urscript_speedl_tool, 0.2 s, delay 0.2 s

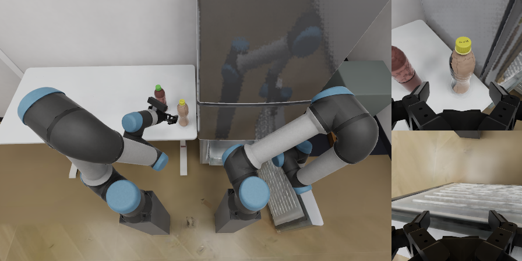R 549 1247 367, 5 95 -31, -19 31 93, 85. L -132 924 618, 43 67 61, 82 1 -58, 85. Camera 1560, 0 87 49, 100 0 0

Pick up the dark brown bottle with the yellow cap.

speedl(in_tool([-0.008, -0.010, -0.023, 0.03, 0.00, -0.04]), a=5) # right
rq_move(0) # right
speedl(in_tool([-0.004, 0.008, 0.024, 0.01, 0.05, 0.01]), a=5) # left
rq_move(0) # left
